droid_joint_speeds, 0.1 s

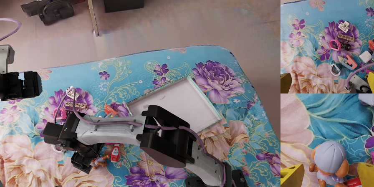R joints 69 128 102 -65 0 12, 151 146 34, -1 -2 -100, 84 -55 0, 66. L joints 12 77 99 -84 5 11, 276 295 314, 48 2 -88, 1 -100 -2, 94. Camera -81 19 808, 51 -8 -86, -15 -99 0

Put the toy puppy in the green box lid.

[0.00, 0.00, -0.05, 0.02, 0.00, 0.00, 0.31, 0.00, 0.00, 0.00, 0.00, 0.00, 0.00, 0.00]
